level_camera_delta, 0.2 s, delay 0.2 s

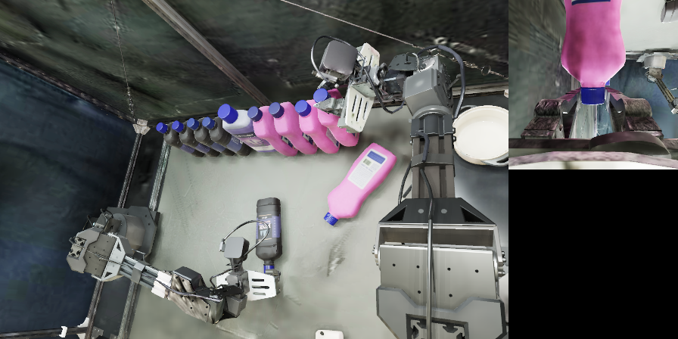R -187 572 362, -88 34 32, -33 3 -94, 30. L -433 783 40, 1 94 34, -100 0 3, 53. Camera 823, -48 81 34, 86 51 0

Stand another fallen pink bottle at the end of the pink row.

R502521499497501501470 L500511509500497500501
